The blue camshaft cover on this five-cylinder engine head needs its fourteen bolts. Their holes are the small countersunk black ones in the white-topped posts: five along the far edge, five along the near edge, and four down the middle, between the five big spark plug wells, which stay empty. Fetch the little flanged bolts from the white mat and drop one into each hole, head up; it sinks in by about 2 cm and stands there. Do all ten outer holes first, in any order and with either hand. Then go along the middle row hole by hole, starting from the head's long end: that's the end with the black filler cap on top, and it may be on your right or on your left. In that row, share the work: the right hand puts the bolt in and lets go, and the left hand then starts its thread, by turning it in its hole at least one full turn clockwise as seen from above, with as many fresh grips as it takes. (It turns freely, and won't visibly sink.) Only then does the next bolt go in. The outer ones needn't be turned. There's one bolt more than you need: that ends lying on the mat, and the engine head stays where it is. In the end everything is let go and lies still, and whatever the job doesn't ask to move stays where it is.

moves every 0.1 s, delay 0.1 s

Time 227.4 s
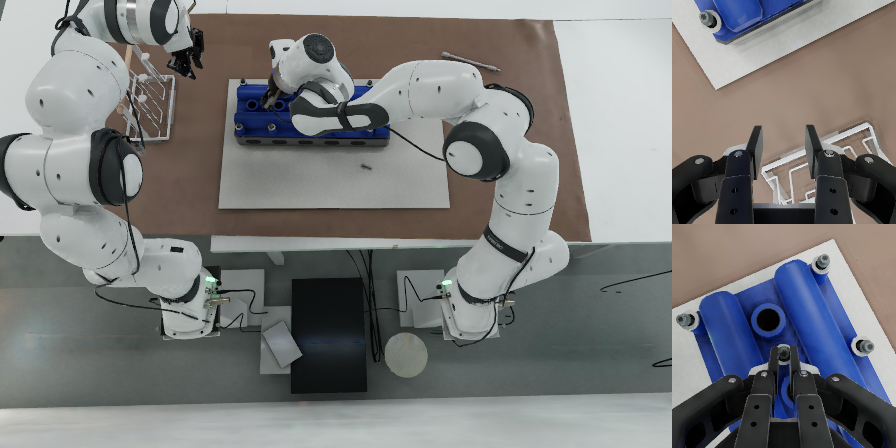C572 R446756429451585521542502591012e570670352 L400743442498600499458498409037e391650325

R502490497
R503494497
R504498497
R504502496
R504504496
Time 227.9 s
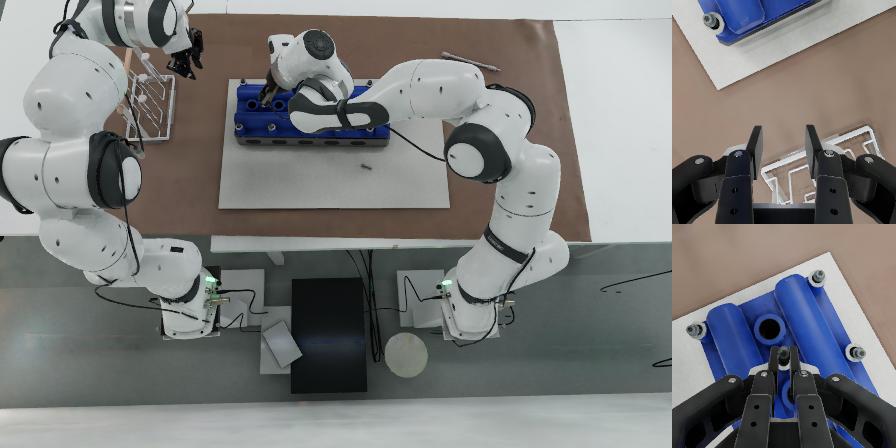C572 R445752429450584522542502591012e571669351 L400743441499600500459499409037e391649324

R504505497
R504503498
R503501499
R503500500
R503499501
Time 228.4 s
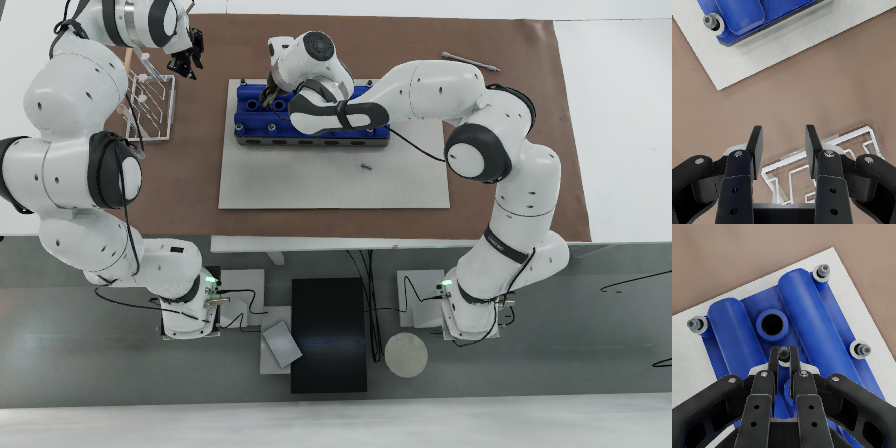C572 R446754428450584521541502591012e571669351 L400743441499600500458499409037e391649324

R502500501
hold
hold
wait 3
R499505500 L500501501500476500500
R499509501 L500501501500456500500
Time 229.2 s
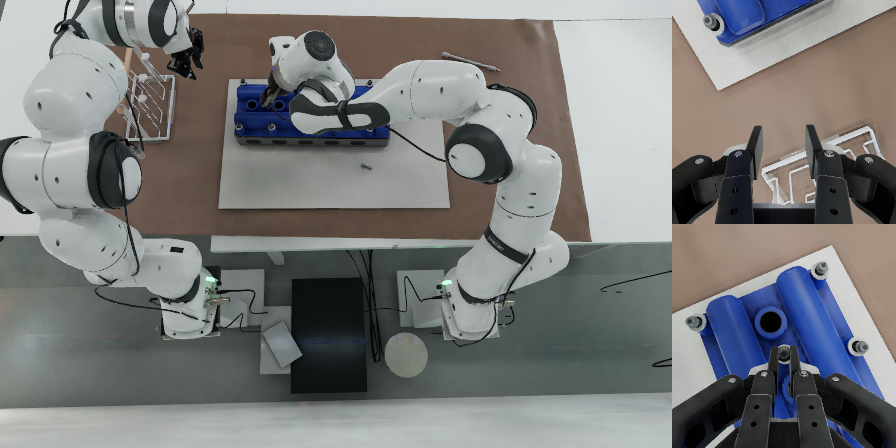C572 R447754428451585521541502591012e571669350 L400743441499600500460499408037e391649324

R499509501 L500501501500456501500
R497509501 L501501501500447501500
R495508501 L501501502501441501500
R494506502 L500501502501451501500
R493508502 L499501502501445501500
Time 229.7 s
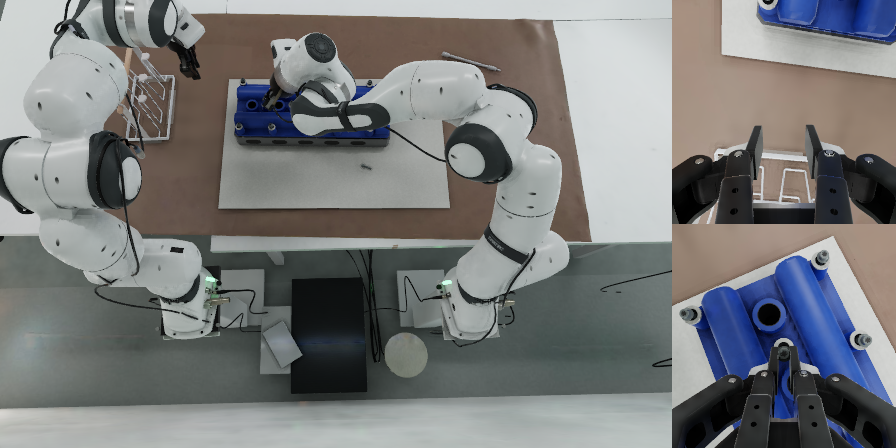C572 R448756428452585520542502591012e571669350 L400743441499600499513499401037e391649324

R493509502 L498501501501440501500
R492508502 L498501500500450501500
R491508503 L498502500500444501500
R490509503 L498502500500440502500
R490508503 L498502500500450502500
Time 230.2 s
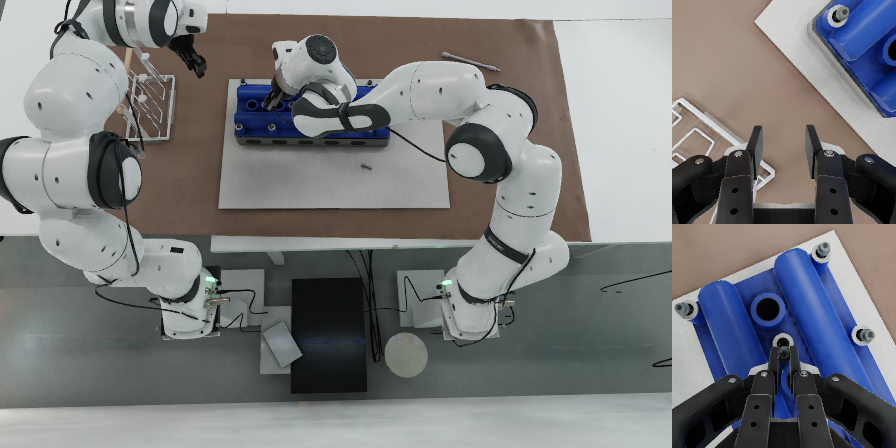C572 R449758428452586520542502591012e571669350 L401742441500600500572500430037e391649324

R490507503 L498502501500444502500
R490508502 L497502501500440502500
R490508502 L496502501500450503500
R490508502 L496502501500469503500
R491508502 L496502501500485503500
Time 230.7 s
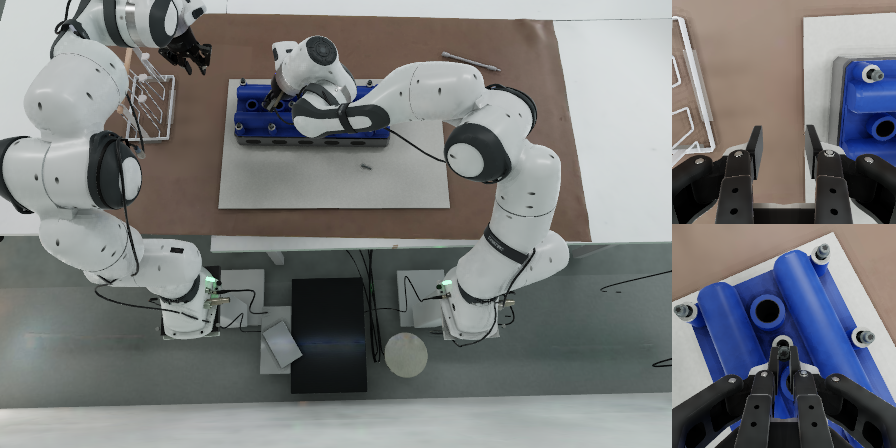C572 R448758428452585521542502591012e571669351 L402742441501600499600499498037e391649324

R494508501 L495502502500492503500
R496508501 L496502502500495503500
R498506502 L496502501500496503500
R500503501 L496502501500497503500
R499498501 L496502501500498503500
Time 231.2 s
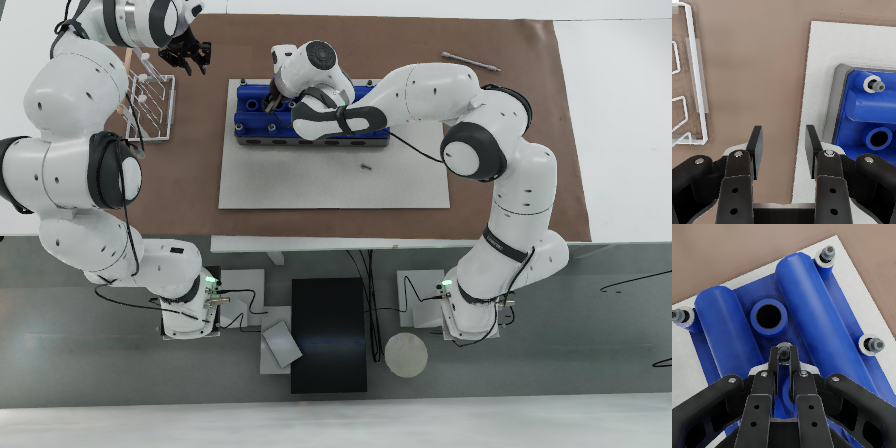C572 R446761428450584521541502591012e570671352 L401742441501600500600499507037e391649324

R500495500 L497502501500499503500
R500495500 L498501501
R500495501
R500495501
R500495501
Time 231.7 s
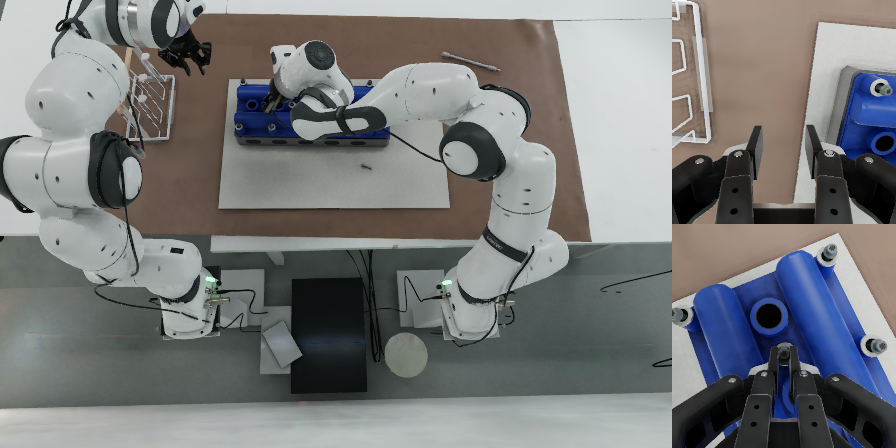C572 R446761428451585520541502591012e569671352 L400743441499600500600501508037e391649324

R500495501
R501496500
R501497500
R501497500
R501497500500501500515 L500499501500478500500
R501497500500501500515 L500499501501456500500
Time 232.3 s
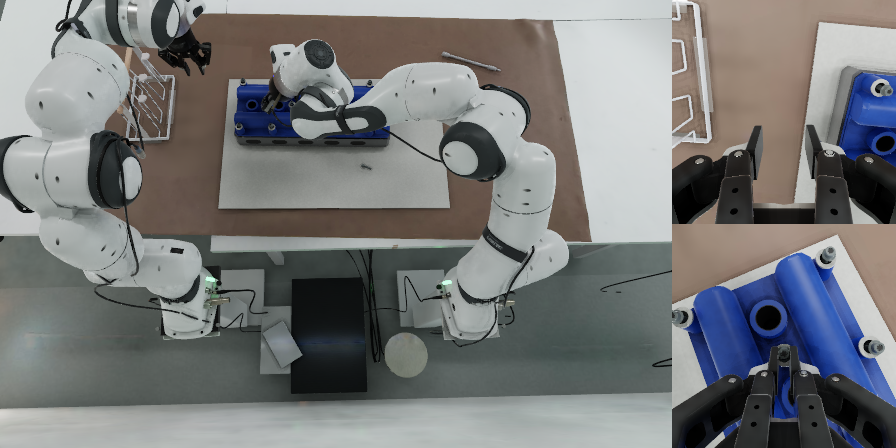C572 R446761429451585520541502591012e569671352 L400743441498600500599502511037e391649324

R501496500500501500515 L500499501501440500500
R501497499500501500507 L501499501501433500500
R506489498500500498500 L501499501501431500500
R510482498499500496500 L501499500500430500500
R523475497498500494500 L506500499500449499500
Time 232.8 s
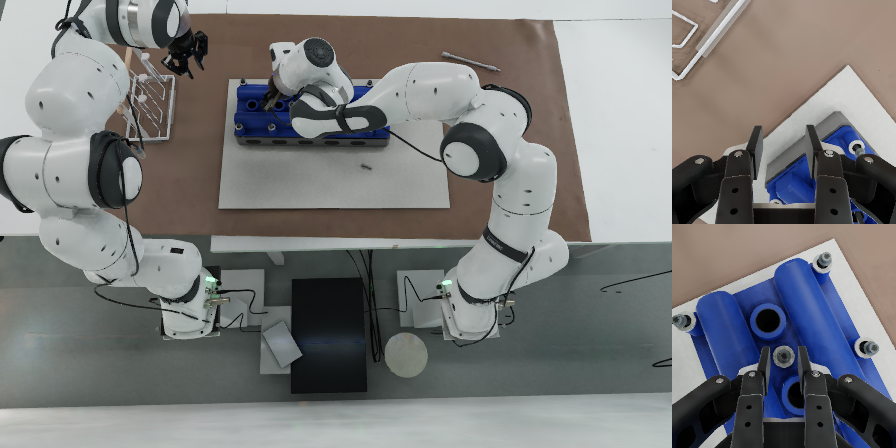C572 R446758429451585521542502591027e570670351 L401743441498600501562501578037e392649324

R533472497497500493500 L510500497499467499500
R540473496496500494500 L514500495499482499500
R546479493495500494500 L522500493498485499500
R550486489495498494500 L528500491498484499500
R551491487495497493500 L532500489498483499500
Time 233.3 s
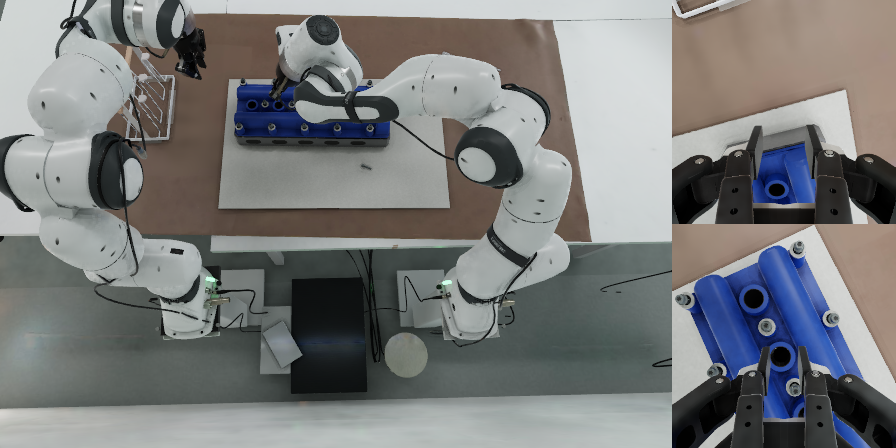C572 R457747430459589520544500590027e575664346 L405743441498600501525499597037e392649324

R552493486496497493500 L534501487498483500500
R553494486496497494500 L533502486498482500500
R552495486496497494500 L532503485498483500500
R553496486496497494500 L530504485498483500500
R553496486496497494500 L529506484498482500500
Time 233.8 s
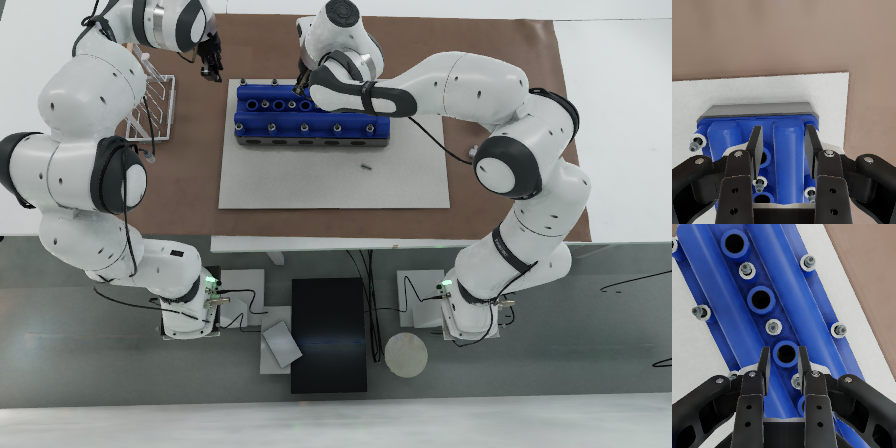C572 R473743429467593516544500590027e581658339 L417743439499600502505498600037e394649324

R551496486496497494500 L529507485498482500500
R551497486496497495500 L529509485498482500500
R551497486496498495500 L529510486498483500500
R551498487496498495500 L529511487498483500500
R552498487496497495500 L528514488499483500500
